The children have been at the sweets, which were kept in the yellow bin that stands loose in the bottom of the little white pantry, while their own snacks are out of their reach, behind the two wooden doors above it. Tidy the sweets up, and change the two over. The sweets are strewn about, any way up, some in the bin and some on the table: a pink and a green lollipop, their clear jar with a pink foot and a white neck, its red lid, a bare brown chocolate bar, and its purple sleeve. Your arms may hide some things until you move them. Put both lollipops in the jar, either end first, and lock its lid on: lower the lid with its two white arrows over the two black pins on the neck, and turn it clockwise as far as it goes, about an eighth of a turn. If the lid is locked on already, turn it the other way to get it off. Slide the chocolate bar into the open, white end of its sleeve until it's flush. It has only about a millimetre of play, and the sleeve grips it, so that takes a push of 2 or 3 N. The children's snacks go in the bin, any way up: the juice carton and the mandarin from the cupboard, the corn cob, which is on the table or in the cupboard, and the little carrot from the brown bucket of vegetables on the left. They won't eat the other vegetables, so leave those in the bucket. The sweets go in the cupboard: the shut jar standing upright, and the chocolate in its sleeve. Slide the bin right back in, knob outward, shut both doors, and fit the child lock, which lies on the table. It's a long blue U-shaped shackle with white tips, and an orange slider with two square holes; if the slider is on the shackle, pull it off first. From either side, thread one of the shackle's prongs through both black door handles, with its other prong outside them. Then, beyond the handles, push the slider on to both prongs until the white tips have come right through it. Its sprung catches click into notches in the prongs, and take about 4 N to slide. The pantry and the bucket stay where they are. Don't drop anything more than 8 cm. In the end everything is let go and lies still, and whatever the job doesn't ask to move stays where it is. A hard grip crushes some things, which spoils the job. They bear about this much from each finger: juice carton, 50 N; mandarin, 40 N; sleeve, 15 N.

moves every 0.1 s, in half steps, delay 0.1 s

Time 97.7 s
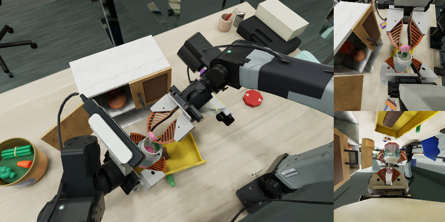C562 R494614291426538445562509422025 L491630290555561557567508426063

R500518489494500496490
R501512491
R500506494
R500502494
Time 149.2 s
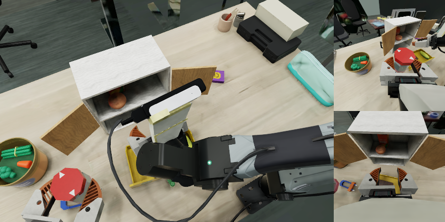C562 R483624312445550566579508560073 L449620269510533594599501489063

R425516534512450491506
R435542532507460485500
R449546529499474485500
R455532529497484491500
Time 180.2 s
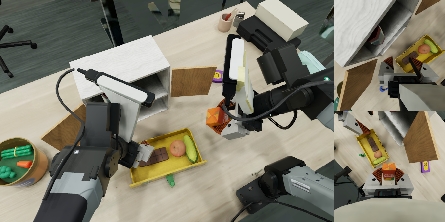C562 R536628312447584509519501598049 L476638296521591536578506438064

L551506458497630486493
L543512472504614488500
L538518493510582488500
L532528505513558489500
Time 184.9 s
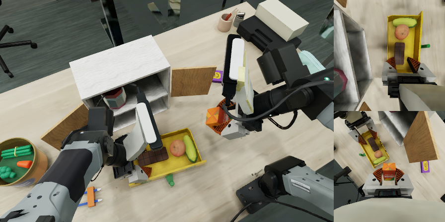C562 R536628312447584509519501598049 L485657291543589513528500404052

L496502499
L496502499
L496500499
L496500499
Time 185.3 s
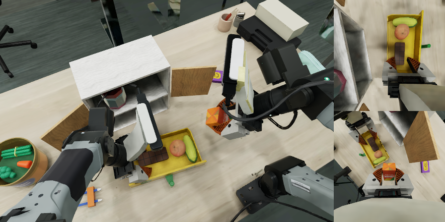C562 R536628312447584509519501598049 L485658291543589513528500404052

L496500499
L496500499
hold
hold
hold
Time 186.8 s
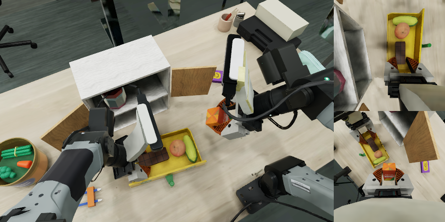C562 R536628312447584509519501598049 L485658289543590512529499404042

L499448498
L499432515506500500490
L498422530513500502490
L499432539517500500490
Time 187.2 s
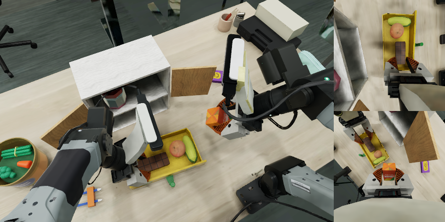C562 R536628312447584509519501598049 L485651287542590507529494404042

L499444539519500499490
L500462530515500499490
L499470522511500500490
L499472520510500498490
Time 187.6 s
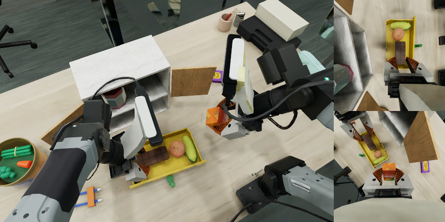C562 R536628312447584509519501598049 L485649288542590510529497404042

L499472522510500498490
L499472522511500500490
L501472521511500500490
L500478517508500499490
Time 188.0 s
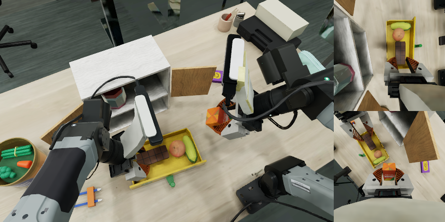C562 R536628312447584509519501598049 L485647290542590512529499404042

L501486508
L501496504
hold
hold
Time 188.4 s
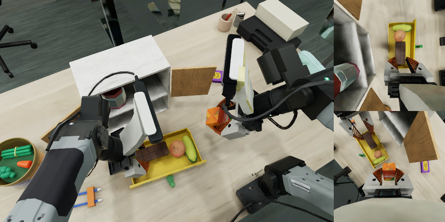C562 R536628312447584509519501598049 L484645291542590513529501404042

L494494489498496501490
L486488480495490504490
L462470459495480508490
L436460442491470512490
R494504496504490492500 L403456433493456511490
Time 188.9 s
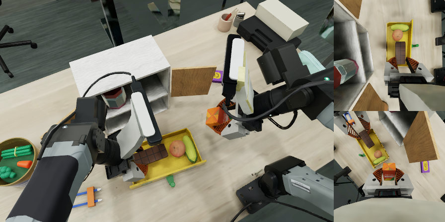C562 R536628312447584509519501598049 L479637285538591516538500408042

R491508493508478486500 L385460431493448509490
R469510484513450472500 L368480435497442503490
R451510477520426461500 L361498444500440500490
R431512468525404452500 L366514453503446497490
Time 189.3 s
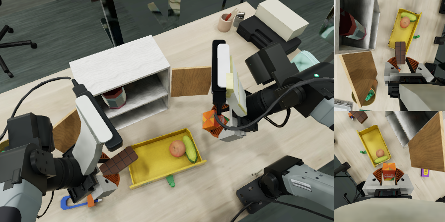C562 R529629309455589500496498600049 L457629278529591530566504425042

R425516463532392448500 L380524457503452490490
R414516463538384446500 L419526464502468489490
R410516463544378446500 L450528474500478487490
R400518464549380452500 L484530487497492486490
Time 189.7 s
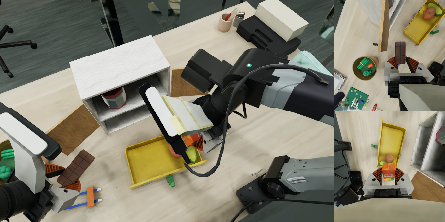C562 R508631298488599494429495570049 L438629272520590539583505445042

R393520464551382458500 L500528494496498489490
R404532471544406469500 L508526497497502491490
R418544479537428480500 L508524497497502491490
R456554495526458489500 L508524497497502491490
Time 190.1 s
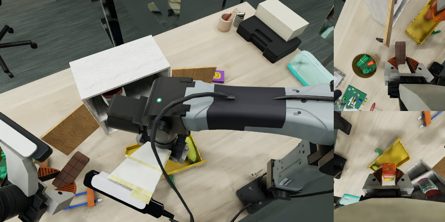C562 R492636289501600508404499529049 L437630272520590539584505445042

R478558504517478494500 L508524497497502491490
R505548509509492490500 L507520495497502492490
R532548505506496483500 L505514496
R535542502506496481500 L504508499
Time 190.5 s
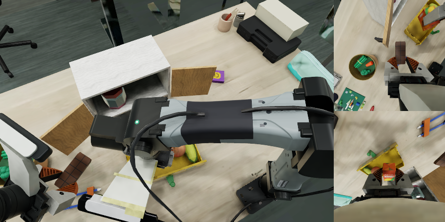C562 R487641288499599512402496522049 L438632271524589538583501445042

R529530504505496485500 L502506499
R523524504507496489500
R523522504505496490500
R525522504505498490500
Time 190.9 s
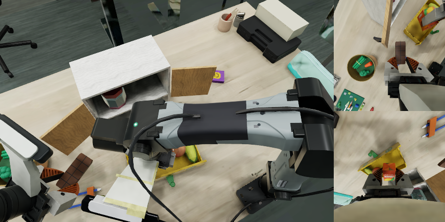C562 R487643288500599512402498521049 L438633271525589538583501444042

R524520502505498490500
R518516502505498492500
R510508503504498494500
R507506502
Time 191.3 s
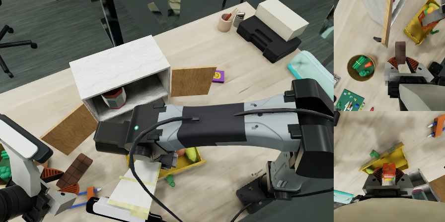C562 R490645288503599514402500520049 L438633271525589538583501444042

R505504502
R504502501
hold
hold
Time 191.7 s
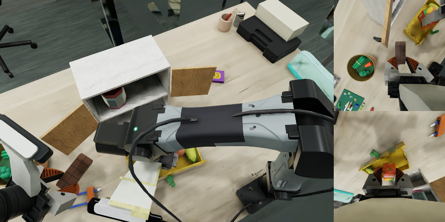C562 R490645289504599515402501520049 L438633271525589538583501444042

hold
R496506499499500503508
R491512499
R491526499499498503500
R491534499
R499540496
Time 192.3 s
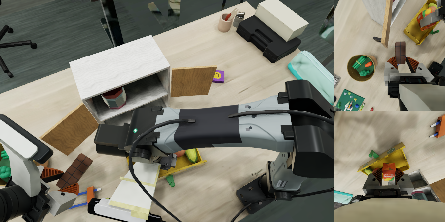C562 R489649289503599515402500519049 L438633271525589538583501444042

R503540497
R503530497
R503522497499498498500
R503512497
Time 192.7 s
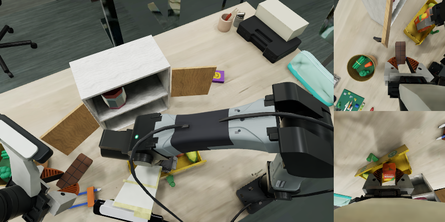C562 R490654289505599515402502519049 L438633271525589538583501444042

R499508496
R499504498
hold
R499502498498500501525
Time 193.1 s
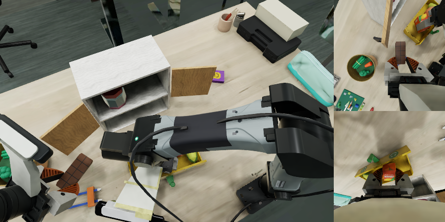C562 R490655288505599516402502518055 L438633271525589538583501444042

R499502498498500501525
R497502499498500501513
hold
hold
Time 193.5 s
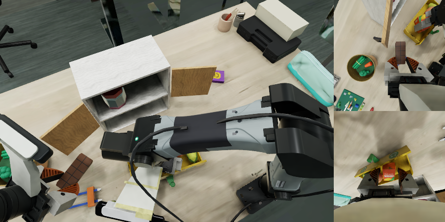C562 R490655288505599516402502518073 L438633271525589538583501444042

hold
R505494496497502499500
R511486496498502494500
R512464493496502495500
R502442495
R498424501490510514500
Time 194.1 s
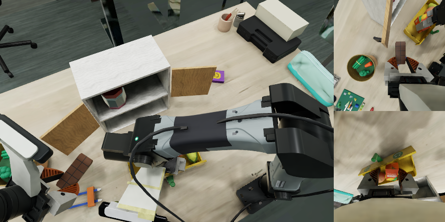C562 R494654288511598514402509518073 L438633271525589538583501444042

R507414508483518523500
R551414522476532528500
R590424535472542527500
R625442540469548520500
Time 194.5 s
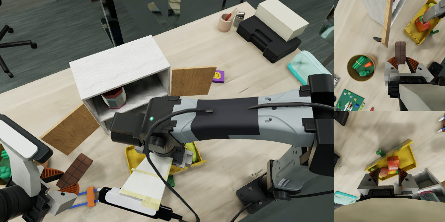C562 R502643292503600504405501532073 L438633271525589538583501444042

R635454538468548518500
R629462534471548519500
R618466532475546524500
R596472535478546527500
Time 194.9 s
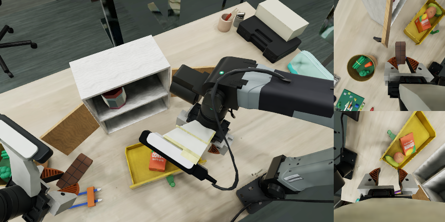C562 R527638302495599489421503561073 L438633271525589538583501444042

R581476541481546530500
R562480558485548535500
R552482573488550538500
R544488597492550541500
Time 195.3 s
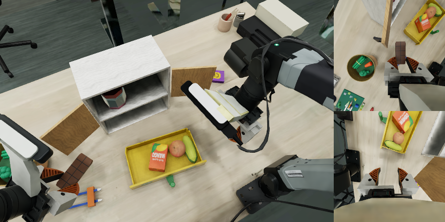C562 R543637314477596486446500584073 L438633271525589538583501444042

R539492620494552543500
R536492646499552543500
R535488662503552544500
R532494663502548542500
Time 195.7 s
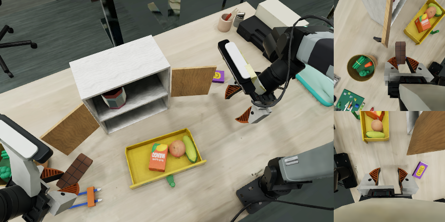C562 R554640335456589490476499597073 L438633271525589538583501444042

R530498664501546542500
R522502660498544541500
R520506661497544539500
R502514633497536533500
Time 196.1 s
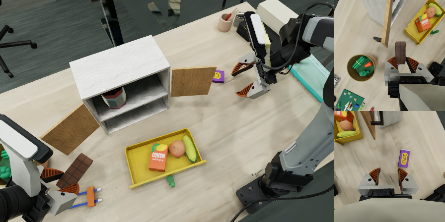C562 R562647363439579502501498600073 L438633271525589538583501444042

R489520610499528526500
R471518566498518518500
R461518540498512511500
R459508515495506510500
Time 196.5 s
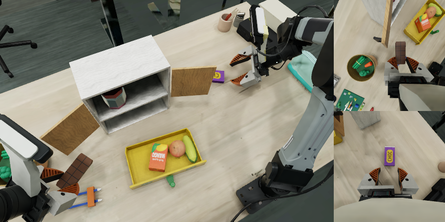C562 R561653374435576509509497600073 L438633271525589538583501444042

R460508495491502510500
R474508488488502509500
R485504493492504507500
R489498498494504506500
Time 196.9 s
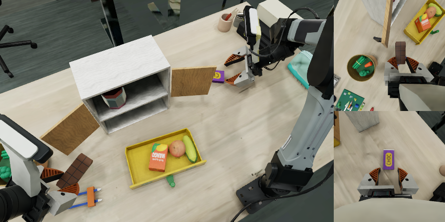C562 R557655373434575507509499600073 L438633271525589538583501444042

R489496500496504506500
R489494500496502506500
R489494500496502506500
R491496499498502505500
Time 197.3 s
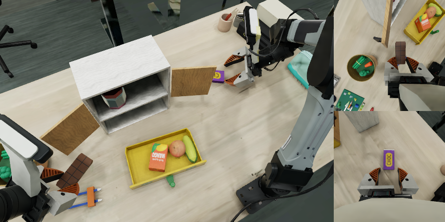C562 R557655373433574507510500600073 L438633271525589538583501444042

R494496502
R496498499
hold
hold
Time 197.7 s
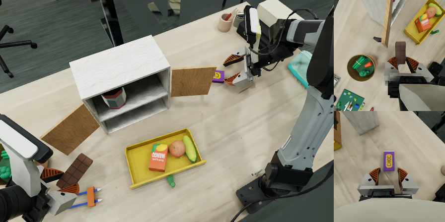C562 R556654373432573506510501599073 L438633271525589538583501444042

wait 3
R497506503
R493512509502500499500
R484520510
R479524506
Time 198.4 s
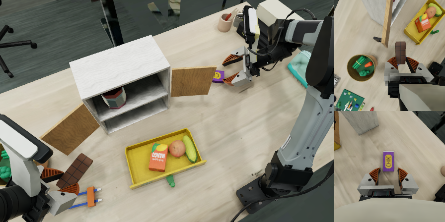C562 R554656375432573508510499599073 L438633271525589538583501444042

R478524497
R480522492
R488516491
R493512492496500499500
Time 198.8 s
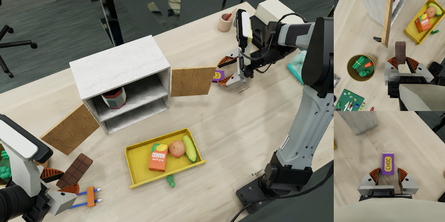C562 R551659374432573507510500600073 L438633271525589538583501444042

R499506496
R499504498
hold
hold
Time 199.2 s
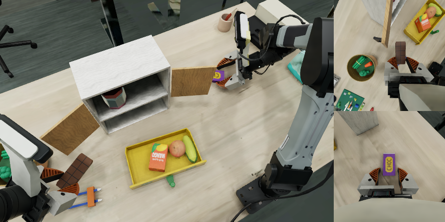C562 R550660374432573506510501600073 L438633271525589538583501444042

hold
R502500499499502498495
R502500499499502498495
R502500499499500498495
R502500499500500500495
R503500501502500499495
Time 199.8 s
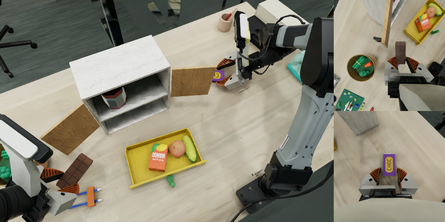C562 R550660374432573506510501599066 L438633271525589538583501444042

R503500501502500499495
R502500499500500500495
R503500501502500499495
R501500502502500499495
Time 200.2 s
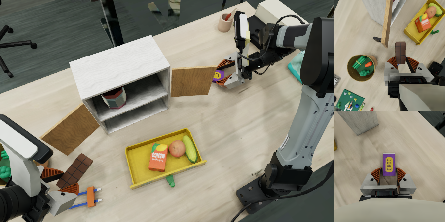C562 R550660374432573506510502599059 L438633271525589538583501444042

R501500502502500499495
hold
hold
hold
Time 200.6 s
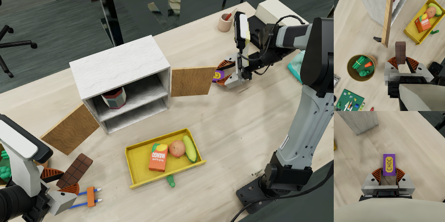C562 R550660374432573506510501599054 L438633271525589538583501444042

hold
R500498500500500500495
R500498500500500500495
hold
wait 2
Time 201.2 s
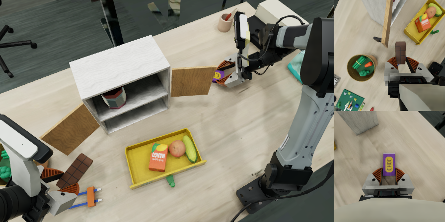C562 R550660374432573506510501599051 L438633271525589538583501444042

hold
R500498500500500500495
R500498500500500500495
R500498500500500500495
R500498500500500500508
hold
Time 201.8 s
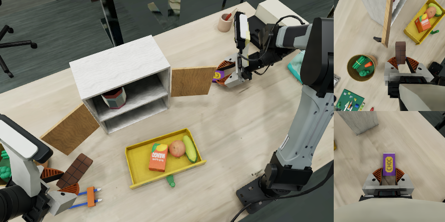C562 R550660374432573506510501599050 L438633271525589538583501444042

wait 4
R501492497
R501486496497500499500
R501468496
R501452497
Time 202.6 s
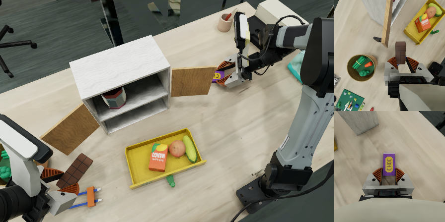C562 R550660372432573503510505599050 L438633271525589538583501444042

R501442491507496495500
R500432483511494496500
R497442446513490495500
R493460405509486495500
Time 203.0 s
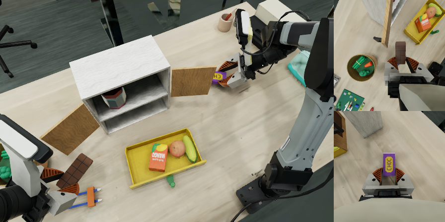C562 R551652367433574503509505599050 L438633271525589538583501444042

R492478367504484492500
R492484354501484491500
R492478350504486492500
R490472350505488496500
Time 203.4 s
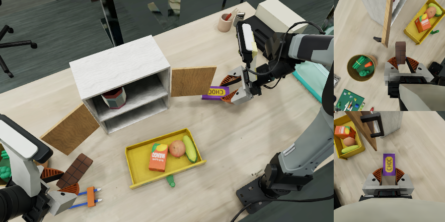C562 R549649342436577496503507600050 L438633271525589538583501444042

R483466361511490500500 L516496498501506502490
R476464370514494503500 L533492498501514502490
R460464385519494510500 L574482505502534506490
R445466396519496517500 L609472513503554509490
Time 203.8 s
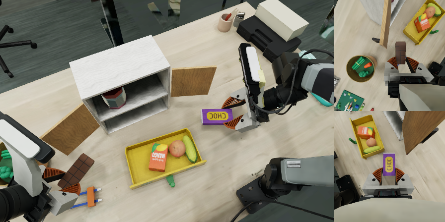C562 R546643318437577500499499600051 L442632272526590536580501440042

R426472403509486520500 L634478530505572507490
R415476407499478520500 L639492543504582505490
R421480422487470511500 L630510548504574499490
R429480434479466501500 L620522550504564494490
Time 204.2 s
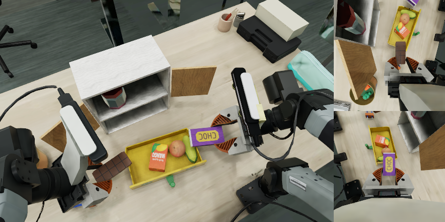C562 R533639302432573494482491598051 L467633276538590521548500412042

R448480463480472497500 L597516544506542494490
R461470493488480496500 L585506535504526492490
R477476508495492498500 L571494525504510494490
R485480512 L564488524502504495490
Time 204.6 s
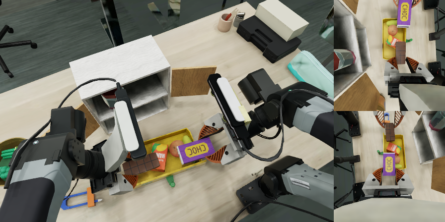C562 R526638296436573477468502595051 L480637281543590513529501404042

R491486512 L549486516
R493488511 L538486510501502496490
R493488511 L523488511
R493488511 L515488512
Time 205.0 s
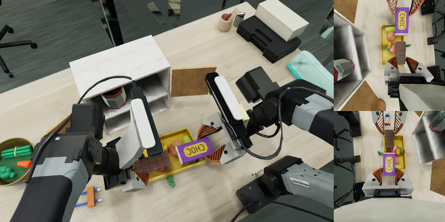C562 R526638296436574477468502595051 L486637281543589512528499404042

R495490508 L511488513
R497494503 L511486513
L511486513
L511486513
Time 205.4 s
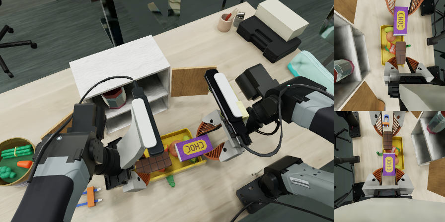C562 R526636297436573477468501595051 L486637281543589512528499404042

L509486514
L508488510
L506492506
L503496503
